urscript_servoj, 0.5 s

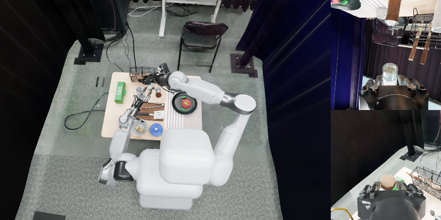R joints 38 65 -64 92 126 -29 14, 547 210 387, 31 78 -55, 74 -55 -37, 40. L joints 69 -64 -27 -109 144 -7 -17, 560 161 249, 88 -47 4, 47 87 -17, 38. Camera -21 28 1351, 35 1 -94, 5 -100 1
servoj([0.6633, 1.1385, -1.1253, 1.6073, 2.2022, -0.5056, 0.2378]) # right
rq_move(140) # right
servoj([1.2078, -1.1208, -0.4765, -1.8956, 2.5168, -0.1259, -0.2967]) # left
rq_move(145) # left

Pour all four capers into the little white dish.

servoj([0.7751, 1.1274, -1.1455, 1.5857, 2.2003, -0.5062, 0.1587]) # right
rq_move(255) # right
servoj([1.0378, -1.2877, -0.2912, -1.9303, 2.5527, -0.3328, 0.0449]) # left
rq_move(255) # left
